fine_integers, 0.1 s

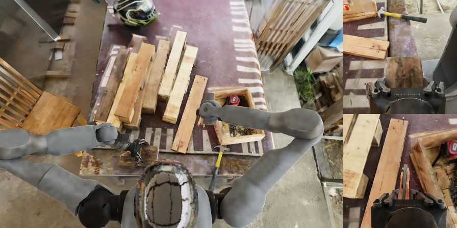R 492 -198 155, 37 -6 -93, -13 -99 1, 27. L 275 99 123, -8 -58 -81, -99 12 1, 82. Camera -37 -5 1282, 43 -1 -90, 0 -100 1
49243,-19772,15470,30415,-2016,5981,2748,27505,9930,12256,17353,-19475,5559,8247

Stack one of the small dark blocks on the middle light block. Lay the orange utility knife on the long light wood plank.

49196,-13738,12121,30265,-3474,5827,1226,27702,11976,12243,17415,-19422,5585,6478
